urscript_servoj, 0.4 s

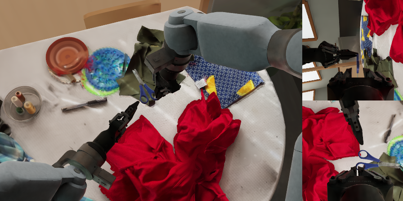R joints 51 65 -117 83 58 -5 -52, 502 -147 151, -7 25 -97, 97 26 0, 5. L joints -32 -68 125 -108 -15 21 -50, 492 -76 164, 55 -80 -24, -7 25 -97, 30. Camera 85 26 1236, 36 -13 -93, -34 -94 0
servoj([0.8978, 1.1413, -2.0372, 1.4545, 1.0158, -0.0835, -0.9072]) # right
rq_move(243) # right
servoj([-0.5623, -1.1806, 2.1847, -1.8890, -0.2677, 0.3635, -0.8650]) # left
rq_move(179) # left

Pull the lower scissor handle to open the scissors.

servoj([0.8967, 1.1413, -2.0363, 1.4532, 1.0158, -0.0842, -0.9083]) # right
rq_move(255) # right
servoj([-0.5221, -1.2114, 2.1541, -1.8472, -0.2856, 0.3830, -0.8610]) # left
rq_move(177) # left
